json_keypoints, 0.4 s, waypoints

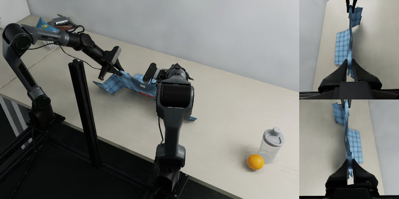R 296 -106 168, 44 50 -75, 88 -5 48, 12. L 292 95 169, 39 -54 -75, -90 -6 -42, 12. Camera -550 -531 955, 64 36 -67, 49 -87 0
{"right": {"points": [243.7, -165.7, 257.5, 282.2, -105.1, 160.1, 309.9, -106.7, 175.1]}, "left": {"points": [246.2, 159.4, 259.4, 278.1, 94.0, 162.7, 306.8, 95.9, 176.0]}}

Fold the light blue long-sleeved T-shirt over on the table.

{"right": {"points": [260.5, -165.9, 268.4, 304.0, -105.7, 173.6, 321.5, -106.7, 183.2]}, "left": {"points": [262.6, 160.1, 270.2, 299.9, 94.9, 176.1, 318.0, 96.2, 184.4]}}
